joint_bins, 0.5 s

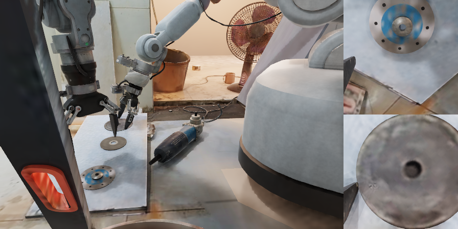R joints -11 88 -76 50 71 -30 7, 485 118 68, 26 29 -92, 82 -56 6, 101. L joints -17 -35 108 -86 -109 34 -11, 332 368 137, -6 -3 -100, -29 -96 4, 101. Camera -50 672 379, 47 -81 -34, -87 -50 0

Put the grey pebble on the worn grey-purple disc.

129 122 128 137 129 127 132 255 128 128 128 128 128 128 128 255
